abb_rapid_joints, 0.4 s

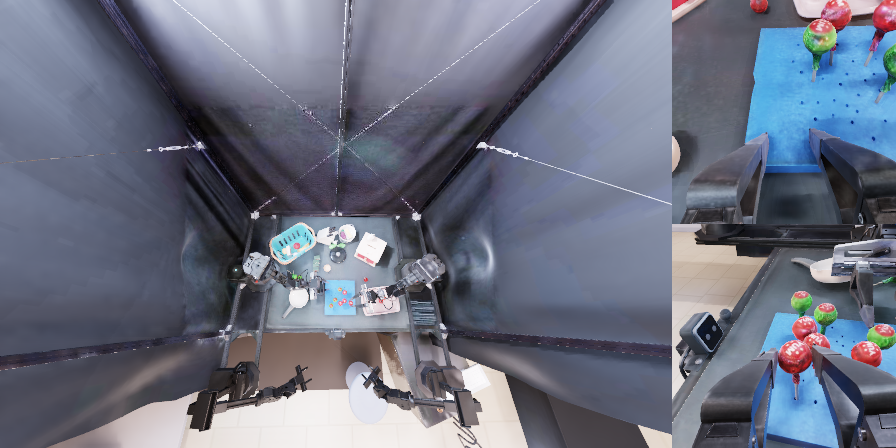R joints 33 10 59 23 -59 -7, -172 -77 95, -23 95 -22, 97 23 -2, 24. L joints -21 16 57 -29 -50 9, -71 60 32, 4 -90 -44, -100 -4 -1, 31. Camera -252 44 1246, 44 -3 -90, 0 -100 3
T_ROB_R: MoveAbsJ [32.8,10.5,58.6,23.1,-59.1,-7.2], vmax, fine, tool0;
T_ROB_R: g_MoveTo 23.9;
T_ROB_L: MoveAbsJ [-21.0,16.5,57.0,-29.3,-49.5,9.2], vmax, fine, tool0;
T_ROB_L: g_MoveTo 31.2;

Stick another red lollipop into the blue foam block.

T_ROB_R: MoveAbsJ [32.9,14.0,58.2,22.5,-62.2,-5.7], vmax, fine, tool0;
T_ROB_R: g_MoveTo 9.0;
T_ROB_L: MoveAbsJ [-21.0,16.1,57.1,-29.6,-48.2,9.5], vmax, fine, tool0;
T_ROB_L: g_MoveTo 30.5;
